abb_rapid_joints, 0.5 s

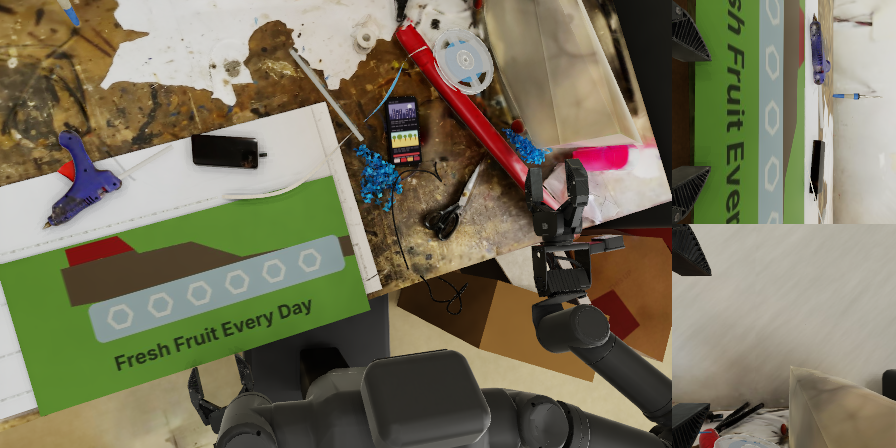R joints 100 -70 -78 -155 -174 -41 22, 459 -350 283, 100 8 1, 1 0 -100, 106. L joints 87 16 -6 -103 4 -64 28, 22 312 17, 93 27 -26, 28 -96 0, 91. Camera 299 200 1066, 3 -16 -99, 0 -99 16
T_ROB_R: MoveAbsJ [99.7,-69.6,-78.3,-154.6,-173.7,-41.4,21.6], vmax, fine, tool0;
T_ROB_R: g_MoveTo 106.1;
T_ROB_L: MoveAbsJ [86.5,15.7,-6.2,-103.1,4.3,-64.2,27.9], vmax, fine, tool0;
T_ROB_L: g_MoveTo 91.0;

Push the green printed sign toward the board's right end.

T_ROB_R: g_MoveTo 106.3;
T_ROB_L: MoveAbsJ [86.0,19.5,-7.4,-105.2,3.8,-62.5,32.3], vmax, fine, tool0;
T_ROB_L: g_MoveTo 90.0;
